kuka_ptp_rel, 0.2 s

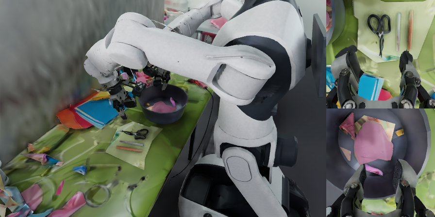R joints 20 -53 -29 -104 6 -3 50, 391 -73 129, 7 33 -94, 92 -39 -7, 49. L joints -25 -73 51 -67 116 -32 71, 422 181 140, -37 -7 -93, -18 98 0, 68. Camera -15 737 729, 33 -70 -64, -90 -43 0

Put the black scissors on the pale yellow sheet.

R: PTP_REL {A1 -0.92, A2 2.13, A3 2.42, A4 -1.38, A5 -1.01, A6 -0.08, A7 0.67}
R: GRIP(70.0)
L: GRIP(69.7)
